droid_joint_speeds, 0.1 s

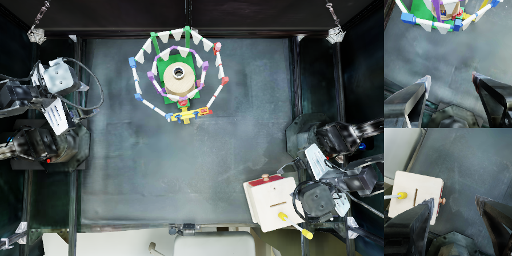R joints 26 -41 27 0 72 1, -110 -244 302, -23 47 -85, 90 43 0, 56. L joints 25 -42 28 0 72 0, 106 253 298, 21 -49 -85, -91 -41 1, 57. Camera -20 6 857, 9 -2 -100, -1 -100 2

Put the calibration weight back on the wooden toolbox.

done
